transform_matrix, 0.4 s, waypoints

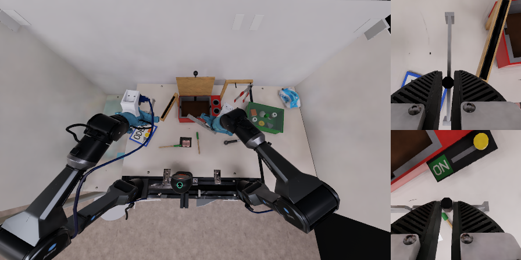R 303 -102 111, 21 17 -96, -44 -86 -25, 12. L 334 201 190, 55 -5 -83, -10 -100 0, 12. Camera 115 -16 691, 28 -1 -96, 2 -100 1
right matrix: 0.874 -0.438 0.213 0.303 -0.474 -0.865 0.167 -0.102 0.111 -0.247 -0.963 0.111; gripper: 0.012
left matrix: 0.828 -0.097 0.552 0.334 -0.083 -0.995 -0.050 0.201 0.554 -0.005 -0.832 0.190; gripper: 0.012

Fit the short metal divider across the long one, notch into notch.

right matrix: 0.824 -0.163 0.543 0.378 -0.213 -0.977 0.030 -0.081 0.526 -0.140 -0.839 0.136; gripper: 0.000
left matrix: 0.828 -0.097 0.552 0.333 -0.085 -0.995 -0.047 0.201 0.554 -0.008 -0.833 0.189; gripper: 0.000
